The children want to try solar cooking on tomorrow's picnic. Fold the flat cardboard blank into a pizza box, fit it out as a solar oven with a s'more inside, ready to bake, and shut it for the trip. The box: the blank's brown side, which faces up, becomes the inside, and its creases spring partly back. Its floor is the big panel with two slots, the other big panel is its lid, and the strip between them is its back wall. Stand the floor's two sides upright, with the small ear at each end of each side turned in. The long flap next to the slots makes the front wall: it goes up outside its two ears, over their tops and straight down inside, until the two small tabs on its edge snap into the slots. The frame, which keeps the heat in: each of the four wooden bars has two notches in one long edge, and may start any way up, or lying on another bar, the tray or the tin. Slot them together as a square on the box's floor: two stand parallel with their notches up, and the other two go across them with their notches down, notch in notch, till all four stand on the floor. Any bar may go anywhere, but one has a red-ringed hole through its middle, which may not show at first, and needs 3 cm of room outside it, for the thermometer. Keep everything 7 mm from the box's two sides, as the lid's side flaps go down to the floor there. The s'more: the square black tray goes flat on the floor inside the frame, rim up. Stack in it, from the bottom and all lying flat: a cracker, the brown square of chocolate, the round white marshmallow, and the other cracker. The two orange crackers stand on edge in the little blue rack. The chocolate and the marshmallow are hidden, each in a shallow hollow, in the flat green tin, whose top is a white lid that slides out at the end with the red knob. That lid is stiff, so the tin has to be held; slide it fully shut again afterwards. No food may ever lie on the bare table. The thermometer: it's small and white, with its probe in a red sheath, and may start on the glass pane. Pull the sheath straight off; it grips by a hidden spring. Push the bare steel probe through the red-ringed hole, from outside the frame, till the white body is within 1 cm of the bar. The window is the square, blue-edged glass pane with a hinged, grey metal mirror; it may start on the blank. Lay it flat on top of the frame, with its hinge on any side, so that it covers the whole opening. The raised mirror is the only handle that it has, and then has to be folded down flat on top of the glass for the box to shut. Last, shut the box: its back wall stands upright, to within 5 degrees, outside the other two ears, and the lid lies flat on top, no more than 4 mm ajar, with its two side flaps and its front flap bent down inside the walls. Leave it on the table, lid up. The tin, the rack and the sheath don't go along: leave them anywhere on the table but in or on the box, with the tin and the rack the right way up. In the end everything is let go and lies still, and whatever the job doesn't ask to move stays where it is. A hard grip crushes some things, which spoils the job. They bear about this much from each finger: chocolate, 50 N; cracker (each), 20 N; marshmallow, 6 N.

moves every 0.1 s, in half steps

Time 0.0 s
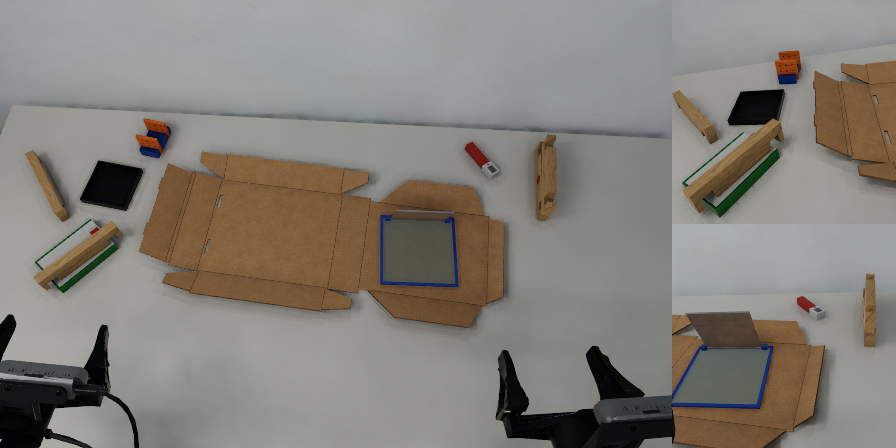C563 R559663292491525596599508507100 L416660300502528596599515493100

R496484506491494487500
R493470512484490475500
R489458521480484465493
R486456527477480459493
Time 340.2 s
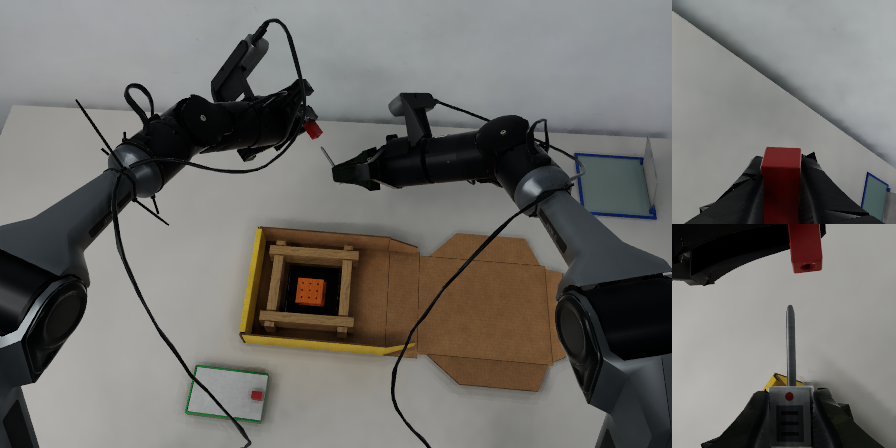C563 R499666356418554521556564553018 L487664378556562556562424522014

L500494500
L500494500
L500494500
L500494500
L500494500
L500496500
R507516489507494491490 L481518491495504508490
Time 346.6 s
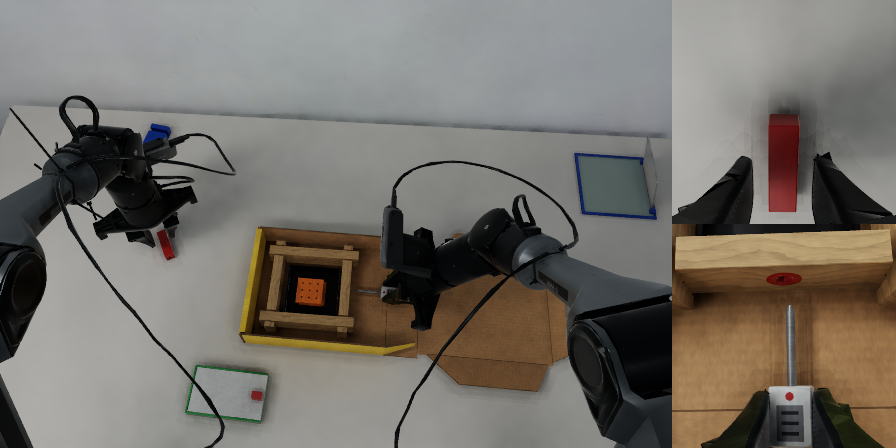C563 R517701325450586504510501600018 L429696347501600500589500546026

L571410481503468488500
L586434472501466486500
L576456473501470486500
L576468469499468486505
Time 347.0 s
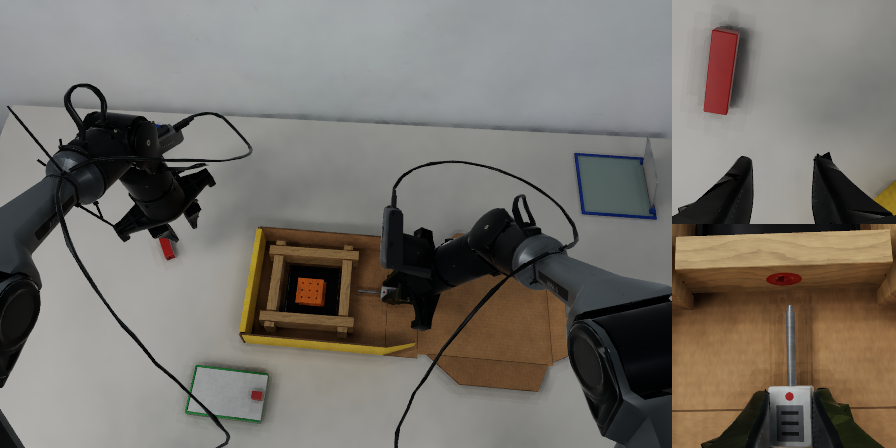C563 R517701325450586504510501600018 L441687344507600502579493561027

L578474463497466484505
L566478466495470486500
L568480463495470486500
L573480459495466486500
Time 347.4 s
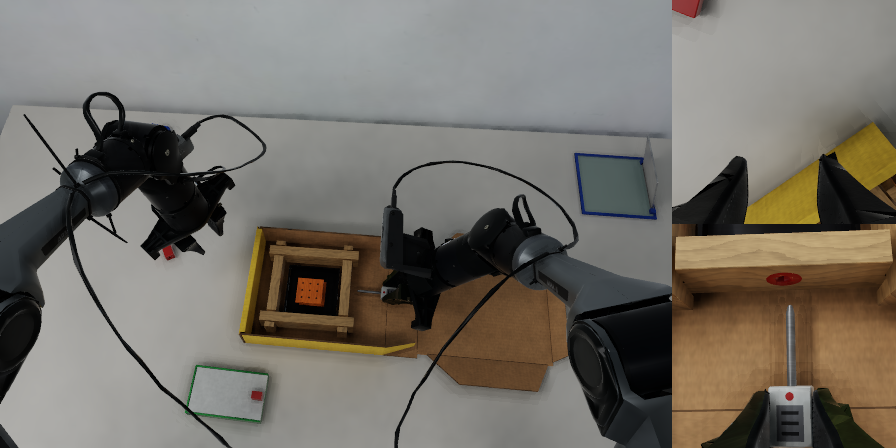C563 R517701325450586504510501600018 L451685338513599500566491575031

L564482466497472488500
L566484462495468486505
L567484457493466484505
L556486464495472486500
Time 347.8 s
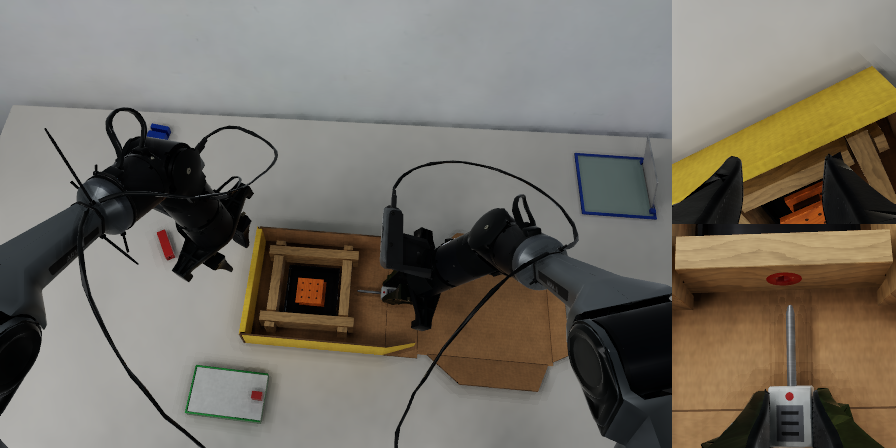C563 R517701325450586504510501600018 L461684331519598500550491586035

L559486460493470486500
L565486454491466487500
L554488462493472488500
L552492461491472489500
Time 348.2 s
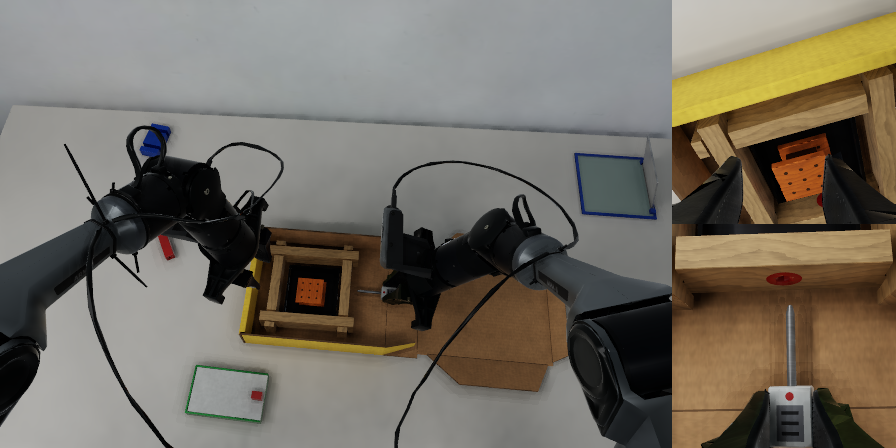C563 R517701325450586504510501600018 L470683324524597499534493594035

L548496461491472489500
L548496461491472489500
L534494472495482490500
L529496478495486492505
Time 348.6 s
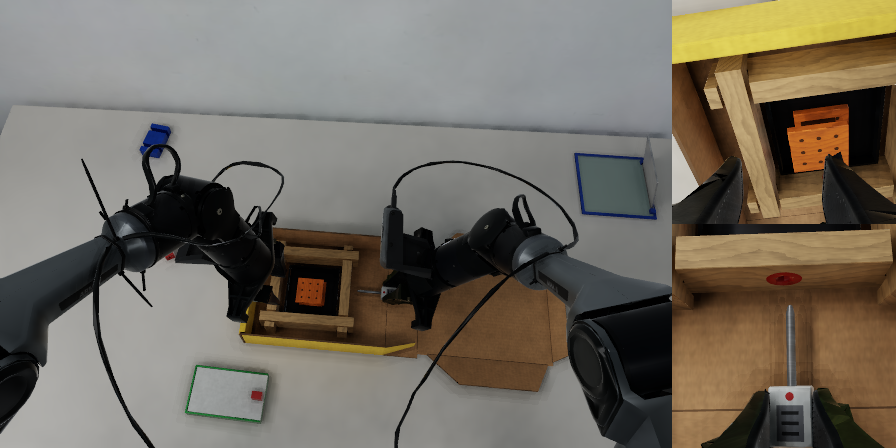C563 R517701325450586504510501600018 L476684319529596498520496598036

L525498478495486492505
L525500478496486494500
L523498478498488494500
L521496483498490494500
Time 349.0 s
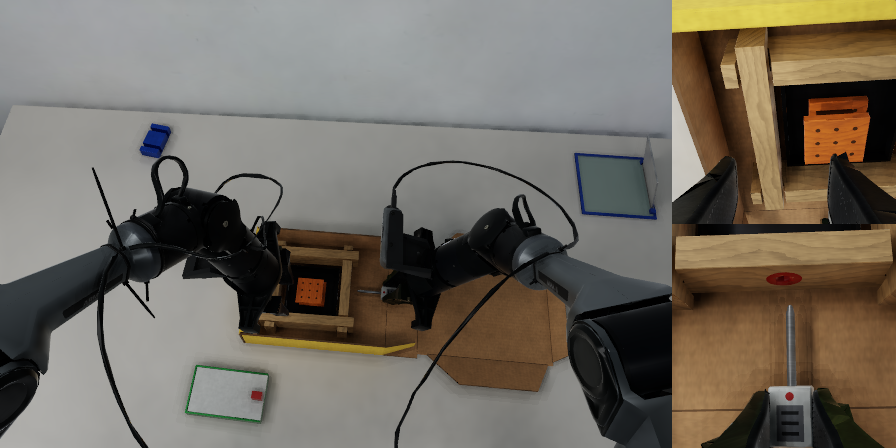C563 R517701325450586504509501600018 L479686316531595497513499599039

L519496485498492494500
L517496485498492494500
L517498485498492496500
L515496487498494496500
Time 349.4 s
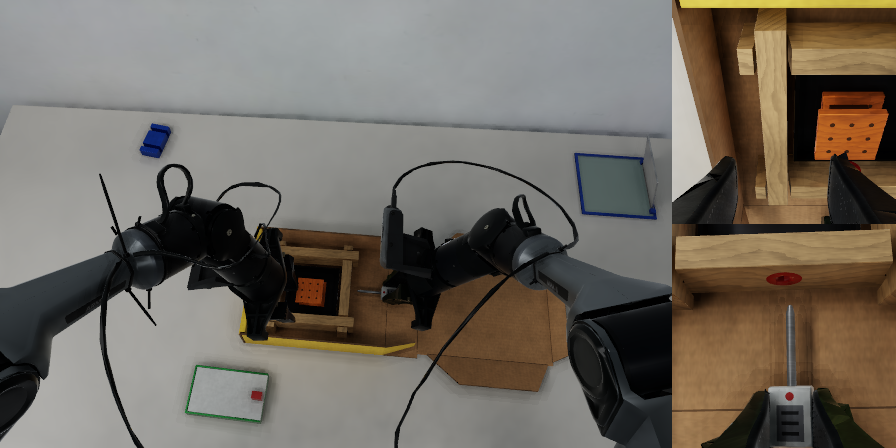C563 R517701325450586504510501600018 L480687314532595497508501600039

L511492491
L508492493
L506492494
L506492496
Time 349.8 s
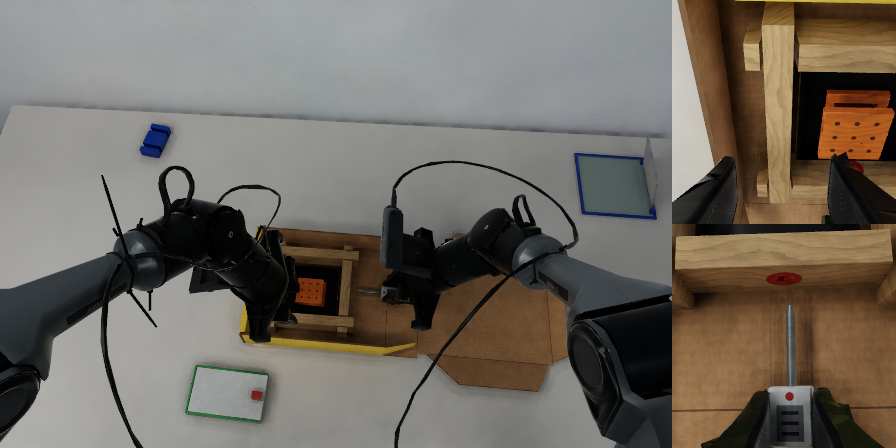C563 R517701325450586504509501600018 L481687313532595497506501600039

L506492496
L506492496
L504494498
hold
